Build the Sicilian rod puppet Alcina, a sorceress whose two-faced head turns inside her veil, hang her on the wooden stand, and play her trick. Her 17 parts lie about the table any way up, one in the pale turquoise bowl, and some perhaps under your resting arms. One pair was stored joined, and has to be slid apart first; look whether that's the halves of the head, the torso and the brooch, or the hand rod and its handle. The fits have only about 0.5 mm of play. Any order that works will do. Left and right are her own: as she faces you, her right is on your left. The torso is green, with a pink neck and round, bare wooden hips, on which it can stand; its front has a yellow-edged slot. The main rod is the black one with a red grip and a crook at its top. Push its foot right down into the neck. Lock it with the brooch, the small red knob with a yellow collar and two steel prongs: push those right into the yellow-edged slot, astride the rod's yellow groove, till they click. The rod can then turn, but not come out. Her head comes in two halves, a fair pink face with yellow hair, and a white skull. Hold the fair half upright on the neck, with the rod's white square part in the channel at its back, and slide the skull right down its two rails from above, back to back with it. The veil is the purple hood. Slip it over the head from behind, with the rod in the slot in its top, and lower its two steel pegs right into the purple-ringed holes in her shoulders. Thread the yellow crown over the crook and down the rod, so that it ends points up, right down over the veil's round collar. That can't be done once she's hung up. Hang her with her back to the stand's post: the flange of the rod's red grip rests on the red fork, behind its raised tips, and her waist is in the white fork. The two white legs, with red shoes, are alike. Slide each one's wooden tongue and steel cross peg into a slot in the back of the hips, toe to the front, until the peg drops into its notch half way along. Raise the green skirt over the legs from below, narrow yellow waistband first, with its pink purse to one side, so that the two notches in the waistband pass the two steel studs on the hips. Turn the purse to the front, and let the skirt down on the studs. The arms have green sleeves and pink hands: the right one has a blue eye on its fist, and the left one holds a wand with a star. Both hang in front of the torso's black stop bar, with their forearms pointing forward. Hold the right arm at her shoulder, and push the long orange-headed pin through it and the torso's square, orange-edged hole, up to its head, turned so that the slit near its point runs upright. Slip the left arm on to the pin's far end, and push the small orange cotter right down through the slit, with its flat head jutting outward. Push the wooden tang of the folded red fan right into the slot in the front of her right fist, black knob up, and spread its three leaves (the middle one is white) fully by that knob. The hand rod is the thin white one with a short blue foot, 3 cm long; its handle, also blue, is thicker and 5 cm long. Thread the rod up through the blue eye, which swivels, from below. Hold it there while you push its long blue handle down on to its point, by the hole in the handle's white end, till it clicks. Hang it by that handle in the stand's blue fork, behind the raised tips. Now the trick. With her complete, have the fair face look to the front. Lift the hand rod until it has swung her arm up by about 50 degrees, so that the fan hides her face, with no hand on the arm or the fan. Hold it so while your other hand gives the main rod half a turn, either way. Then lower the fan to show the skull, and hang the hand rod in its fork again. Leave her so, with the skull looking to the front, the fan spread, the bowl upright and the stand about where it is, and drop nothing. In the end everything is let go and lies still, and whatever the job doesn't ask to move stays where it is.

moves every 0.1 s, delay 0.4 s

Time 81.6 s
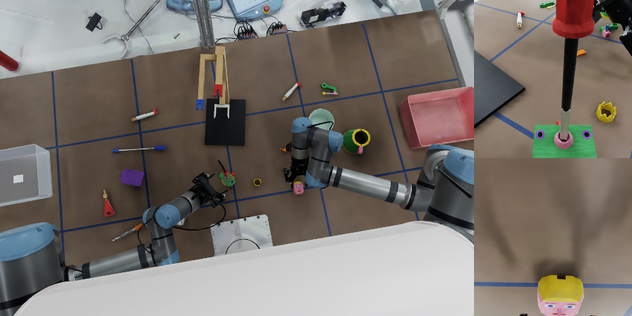C579 R564824276508571430599500512060 L477804280556570545563500422082

R502507494
R501506495
R501506495
R501505496
R502504496
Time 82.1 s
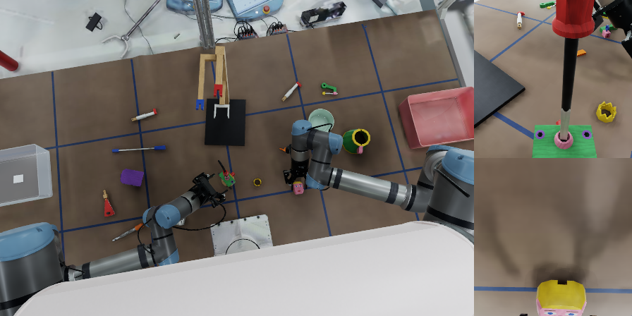C579 R564826274508571430599500512060 L477804280556570545563500422082

R502504496
R502504496
R501504497
R501504497
R501503497
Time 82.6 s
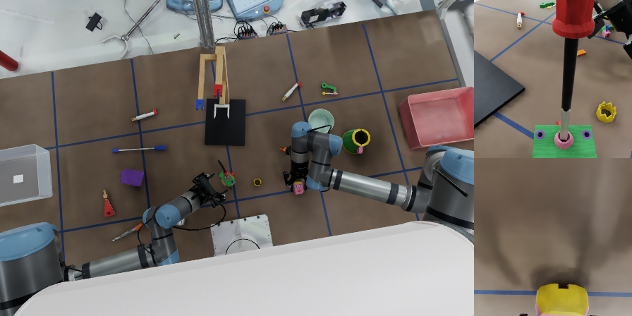C579 R564828273508571430599500512060 L477804280556570545563500422082

R501503497
R502503497
R502503497
R502503497
R501503497
